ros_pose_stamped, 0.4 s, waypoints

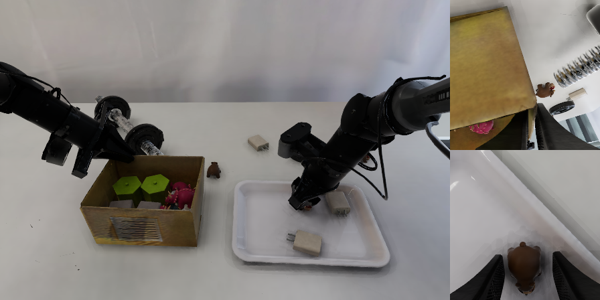R 413 -165 25, 25 25 -94, 72 -70 0, 42. L 458 183 95, 17 -66 -73, 96 -5 27, 6. Camera -8 -16 457, 80 1 -60, 0 -100 -1
right_pose: {position: {x: 0.4125, y: -0.1651, z: 0.0255}, orientation: {x: -0.907, y: -0.383, z: -0.164, w: 0.067}}
right_gripper: {position: 0.0417}
left_pose: {position: {x: 0.4584, y: 0.1835, z: 0.0950}, orientation: {x: 0.708, y: 0.604, z: -0.160, w: 0.329}}
left_gripper: {position: 0.0058}

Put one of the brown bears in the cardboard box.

right_pose: {position: {x: 0.4118, y: -0.1619, z: 0.0227}, orientation: {x: -0.906, y: -0.386, z: -0.163, w: 0.068}}
right_gripper: {position: 0.0277}
left_pose: {position: {x: 0.4585, y: 0.1834, z: 0.0948}, orientation: {x: 0.709, y: 0.603, z: -0.160, w: 0.329}}
left_gripper: {position: 0.0011}
